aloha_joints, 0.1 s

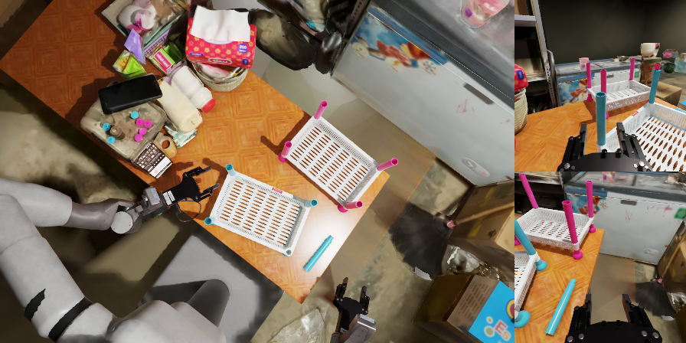R joints -50 44 13 -131 38 19 -7, 364 -282 131, 84 19 -50, 22 -97 0, 47. L joints -34 74 105 -111 -32 -49 41, 363 215 151, 89 -46 -1, -46 -89 1, 46. Camera 346 38 1150, 11 8 -99, 60 -80 0
[-0.601, 1.300, 1.826, -1.944, -0.567, -0.859, 0.716, 0.65, -0.869, 0.761, 0.229, -2.281, 0.664, 0.328, -0.126, 0.67]

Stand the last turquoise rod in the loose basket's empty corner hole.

[-0.604, 1.301, 1.826, -1.945, -0.567, -0.860, 0.717, 0.67, -0.875, 0.781, 0.230, -2.272, 0.640, 0.312, -0.104, 0.59]
